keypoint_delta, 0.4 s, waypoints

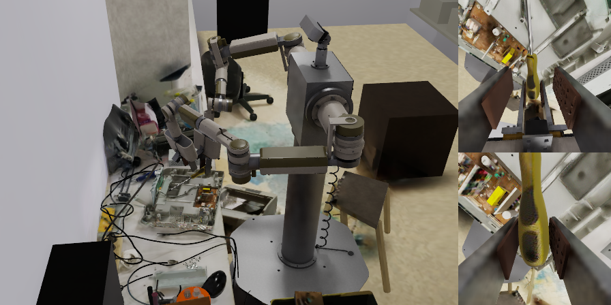R -103 1197 1624, -9 99 -12, -63 4 77, 29. L -161 1141 1575, 23 95 21, -65 -1 76, 43. Camera 1296, 0 56 83, 100 0 0

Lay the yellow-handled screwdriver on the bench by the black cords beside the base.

R498499494483501523519499476 L500500500503500497497500503
